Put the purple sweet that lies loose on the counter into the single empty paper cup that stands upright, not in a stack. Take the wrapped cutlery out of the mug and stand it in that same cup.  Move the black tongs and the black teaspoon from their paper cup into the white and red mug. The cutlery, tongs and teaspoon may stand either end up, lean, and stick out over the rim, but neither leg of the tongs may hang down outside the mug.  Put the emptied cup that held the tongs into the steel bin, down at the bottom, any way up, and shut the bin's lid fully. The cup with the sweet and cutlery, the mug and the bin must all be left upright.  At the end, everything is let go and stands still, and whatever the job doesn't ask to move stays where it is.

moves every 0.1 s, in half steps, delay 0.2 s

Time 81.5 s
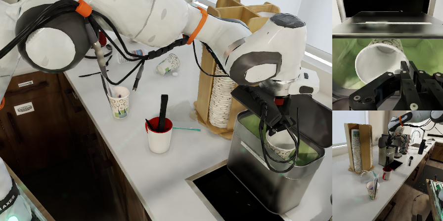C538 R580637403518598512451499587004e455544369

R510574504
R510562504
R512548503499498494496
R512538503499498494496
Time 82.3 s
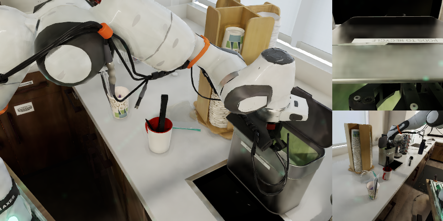C538 R580656403518598512452498588004e460550370

R509504501498498496520
R510504499496498495511
R510504499496498495500
R510504499496498495500
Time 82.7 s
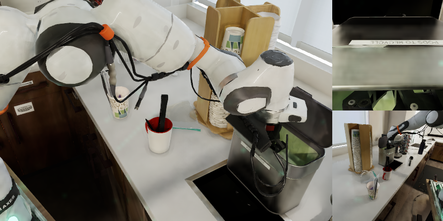C538 R580657403518598512452498588025e460550370

R510504499
R508504498
R507504497
R504502498
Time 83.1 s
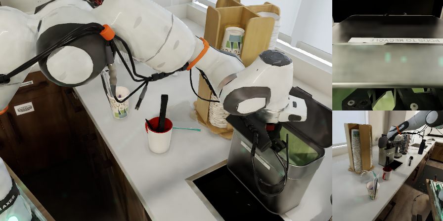C538 R580657404519598511451500587026e460550371

hold
hold
R503472499
R502444501
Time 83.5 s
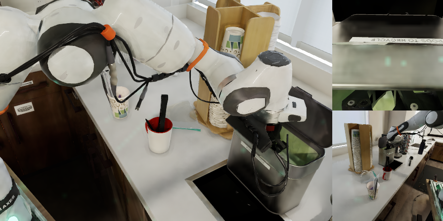C538 R581658403520597510451501587026e460551371

R500408500
R491378499
R485360498
R483352497
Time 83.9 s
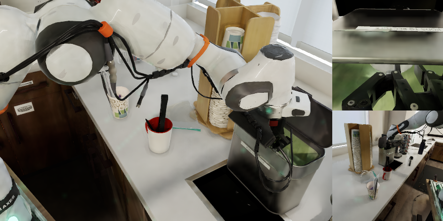C538 R583651404522597511451502587026e459549371

R488358497506502494500
R495368497512502484500
R501380498520500475500
R504386498526500467500
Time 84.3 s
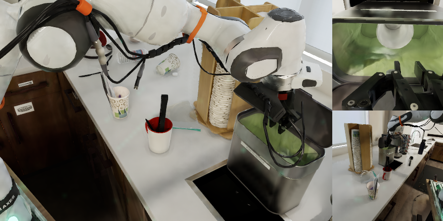C538 R584630404525596511451503587026e454543370

R503390499529498462500
R498390499528496459500
R499392502529496457500
R501396503528496456500
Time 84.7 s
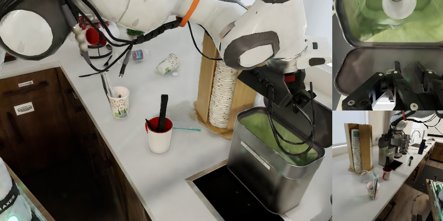C538 R590611404544587521453502588026e448536367

R516424515520496468500
R533452526513496480500
R546472536507496488500
R557506541507496493500
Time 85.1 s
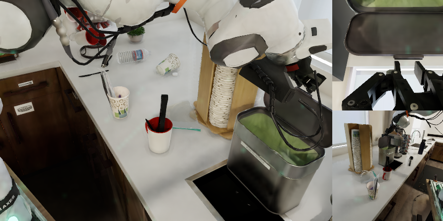C538 R595596405561573532453501588026e444532364

R566538542505496496500
R559548535
R527560513
R497560493
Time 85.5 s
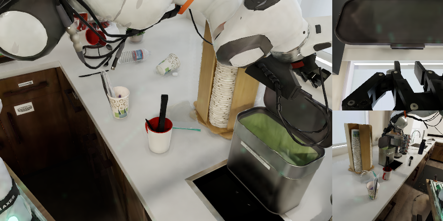C538 R600597409562570534452500588026e447536365

R481546485
R451526473
R500500500500500500500
hold
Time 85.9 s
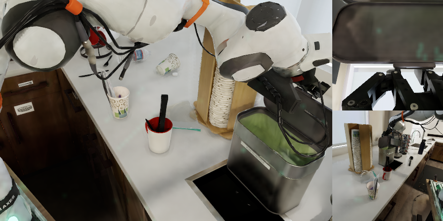C538 R603605410563570534453501588026e452540366

R502500504
R501500506
R502500504
hold
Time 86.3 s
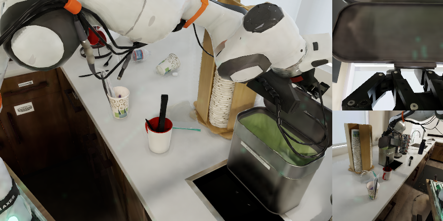C538 R603605410564569533453502588026e451539366

hold
hold
hold
hold
hold
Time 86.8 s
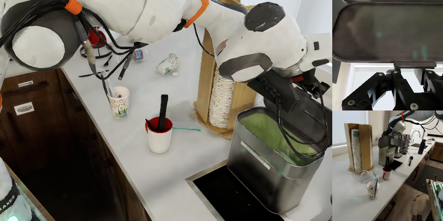C538 R603605410564569533453501588026e452539366

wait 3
R485500493
R472498485
R458500476
R444500469
R421504460
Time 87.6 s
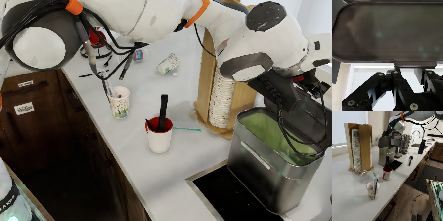C538 R603605410563570533453501588026e451539365

R402510452
R401510454
R390504457498498496513
R382494459498498496513
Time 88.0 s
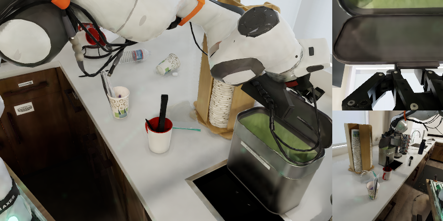C538 R597606405563570534453499588026e447535363

R381490463495498497510
R377480463494498498521
R374474463492500497520
R375472466492500497517
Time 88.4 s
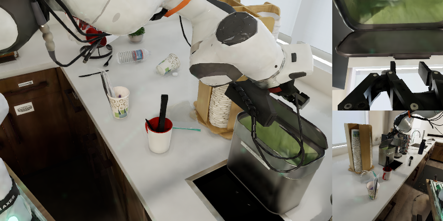C538 R588606401563569536453497588039e440530360

R379476466492500497521
R390482468491500499513
R401488470493498500512
R419496475493498500500
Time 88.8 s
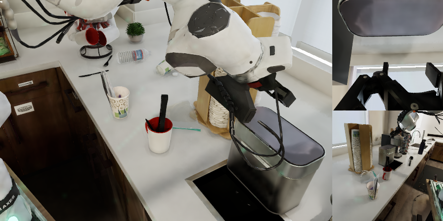C538 R574600398564568535453498588065e427522361

R431500475493498500512
R438504478493498500512
R445504479494498498509
R449504480
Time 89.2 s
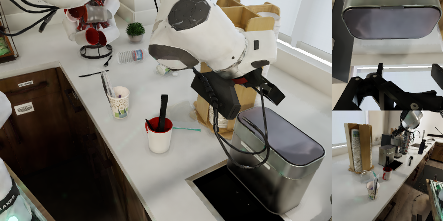C538 R566597396564569535453499588079e418519363

R451504481
R452504479
R452504479
R456504479
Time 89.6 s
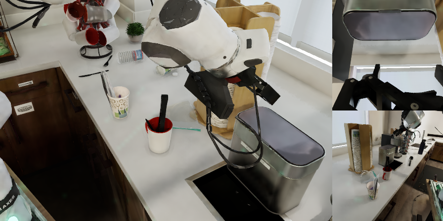C538 R563596395564568535453499588084e414518364

R461506480
R468508480
R470510481
R474512481
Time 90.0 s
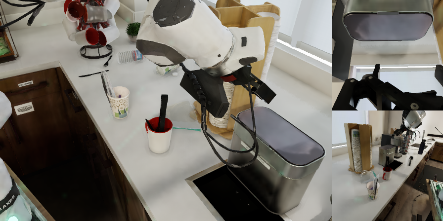C538 R560596395564568535453499588084e411518365

R474512481
R477508483
R484504492
R489500498
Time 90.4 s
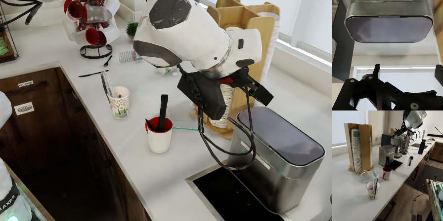C538 R558597393564569534453500588084e410517366

R496500502
hold
R503500502
R504500500
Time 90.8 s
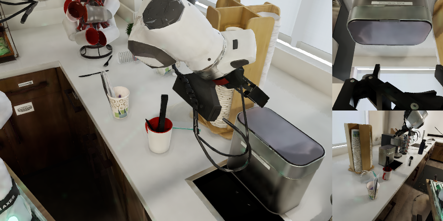C538 R556597393564569534452501588084e408517366

R504500500
R506500502
R506500502
R506500502
R506500502
R506500502
R506500502
R506500502
R506500502
R504500500
R504500500
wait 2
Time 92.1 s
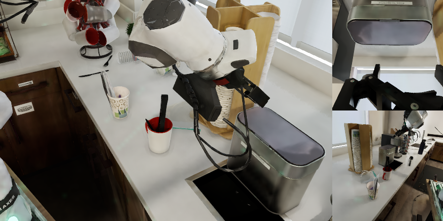C538 R557597393564569534452501588084e408517366

hold
hold
hold
hold
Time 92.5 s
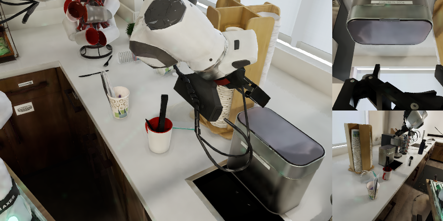C538 R557597393564569534452501588084e408517366

hold
hold
hold
hold
